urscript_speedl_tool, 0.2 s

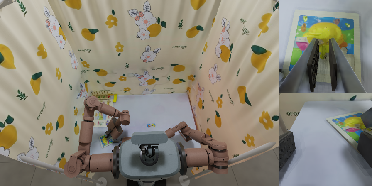R -247 1268 331, -95 32 2, 2 0 100, 82. L -303 1261 412, -53 79 -31, -50 0 87, 11. Camera 1288, -2 82 57, 100 3 0

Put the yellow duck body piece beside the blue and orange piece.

speedl(in_tool([0.000, 0.000, 0.000, 0.00, 0.00, 0.00]), a=5) # right
rq_move(1) # right
speedl(in_tool([-0.006, 0.001, 0.003, 0.00, 0.00, 0.00]), a=5) # left
rq_move(223) # left
